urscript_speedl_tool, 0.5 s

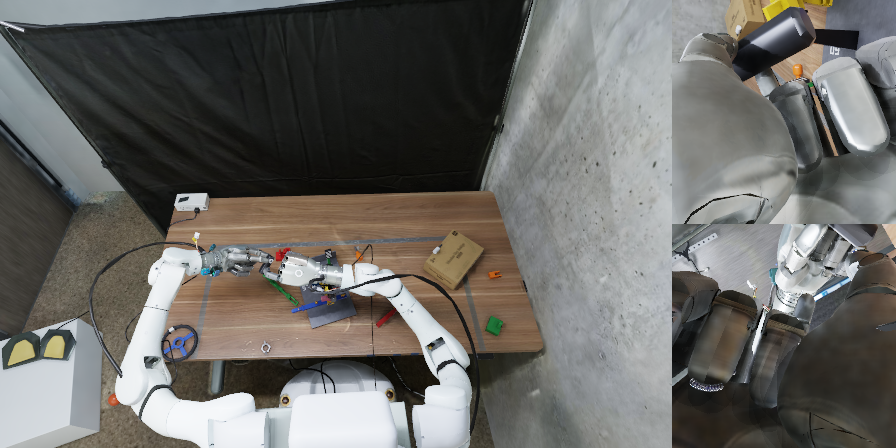R -201 1049 540, -60 57 56, 72 69 6, 37, tips -44 -142 232, -41 -187 234, -13 -144 130, 6 -146 130, 25 -150 123. L -236 1088 599, 96 15 -25, 1 83 56, 21, tips -34 147 234, -35 177 234, -12 143 138, 9 144 134, 28 149 125. Camera 1391, -1 83 56, 100 2 0

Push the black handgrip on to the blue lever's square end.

speedl(in_tool([0.000, 0.000, 0.000, 0.00, 0.00, 0.00]), a=5) # right
rq_move(150) # right
set_thumb([0.000, 0.000, 0.000]) # right
set_index([0.000, 0.000, 0.000]) # right
set_middle([0.000, 0.000, 0.000]) # right
set_ring([0.000, 0.000, 0.000]) # right
set_little([0.000, 0.000, 0.000]) # right
speedl(in_tool([-0.015, -0.031, 0.022, 0.16, -0.02, 0.07]), a=5) # left
rq_move(255) # left
set_thumb([0.000, 0.000, 0.000]) # left
set_index([0.000, 0.000, 0.000]) # left
set_middle([0.000, 0.000, 0.000]) # left
set_ring([0.000, 0.000, 0.000]) # left
set_little([0.000, 0.000, 0.000]) # left
